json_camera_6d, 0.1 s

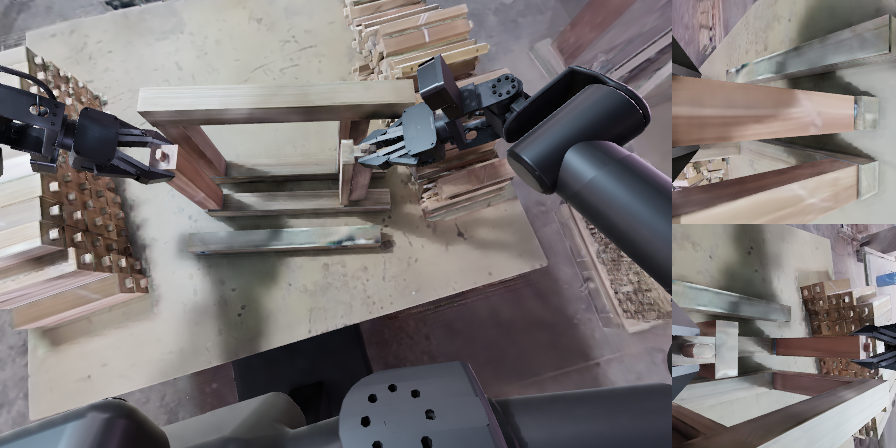R 57 -121 508, -83 18 53, -4 -97 26, 20. L -294 -108 506, 69 15 70, -5 -97 25, 45. Camera 725, 1 -25 -97
{"right": {"position": [0.057, -0.121, 0.508], "rotation": [-0.556, -0.192, -0.808, -0.042, -0.965, 0.259], "gripper": 0.020}, "left": {"position": [-0.294, -0.108, 0.506], "rotation": [-0.718, 0.209, 0.664, -0.045, -0.966, 0.255], "gripper": 0.045}}

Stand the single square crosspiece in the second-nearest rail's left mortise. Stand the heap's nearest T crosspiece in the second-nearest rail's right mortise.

{"right": {"position": [0.056, -0.122, 0.510], "rotation": [-0.556, -0.194, -0.808, -0.041, -0.965, 0.259], "gripper": 0.000}, "left": {"position": [-0.294, -0.107, 0.508], "rotation": [-0.718, 0.208, 0.664, -0.044, -0.966, 0.254], "gripper": 0.000}}
